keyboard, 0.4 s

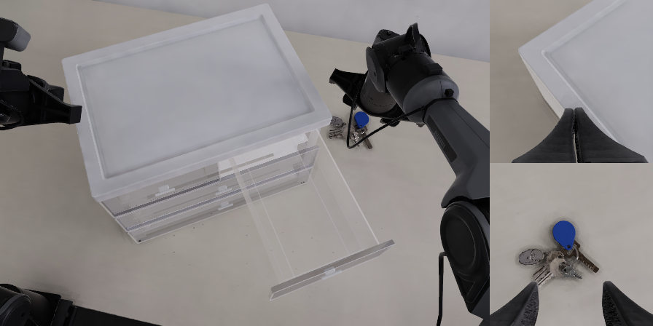R 225 585 399, 16 94 31, 85 3 -53, 46. L -253 426 314, 20 77 61, 95 -1 -31, 0. Camera 708, 0 89 45, 100 0 0

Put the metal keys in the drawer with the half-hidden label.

R> d2 f27 w17 k2
